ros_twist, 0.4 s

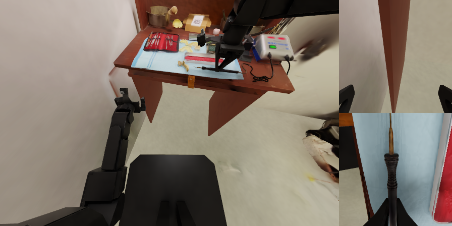R 556 -165 23, -3 -1 -100, 98 -20 -3, 9. L 559 222 -171, 94 -2 -34, -3 -100 -1, 99. Base. Camera 217 27 254, 50 -1 -87, 0 -100 1

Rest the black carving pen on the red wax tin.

right_twist: {linear: {x: 0.109, y: 0.025, z: 0.065}, angular: {x: 0.00, y: -0.08, z: -0.04}}
right_gripper: {position: 0.002}
left_twist: {linear: {x: 0.000, y: 0.000, z: 0.000}, angular: {x: 0.00, y: 0.00, z: 0.00}}
left_gripper: {position: 0.099}
cmd_vel: {linear: {x: 0.000, y: 0.000}, angular: {z: 0.000}}
